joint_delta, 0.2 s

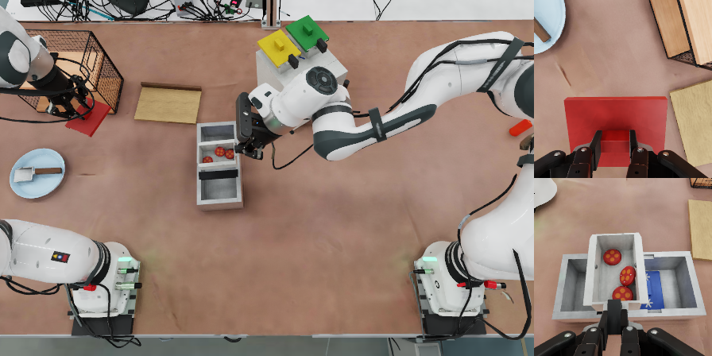R joints -10 54 76 -115 -63 148 1, 311 98 206, -2 54 -84, 100 7 2, 17. L joints -12 -13 20 -141 -2 125 -58, 424 575 220, -6 -12 -99, 92 -40 -1, 32. Camera -90 27 1044, 34 0 -94, 0 -100 0

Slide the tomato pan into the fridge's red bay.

R528564489595528473421483 L472461474469507495550468
